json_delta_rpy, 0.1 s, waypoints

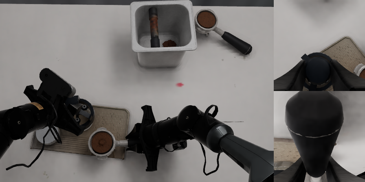R 267 -1 49, -4 63 -77, -100 -3 2, 25. L 350 144 149, 46 -37 -81, -64 -77 -2, 33. Camera 100 -9 899, 35 -1 -94, -3 -100 0

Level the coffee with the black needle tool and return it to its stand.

{"right": {"position": {"x": 0.2, "y": 0.1, "z": 0.2}, "rotation": {"roll": 0.1, "pitch": 0.0, "yaw": -0.2}, "grip": 0.00}, "left": {"position": {"x": -10.2, "y": 1.4, "z": -20.5}, "rotation": {"roll": 0.5, "pitch": 3.2, "yaw": 0.0}, "grip": 0.00}}
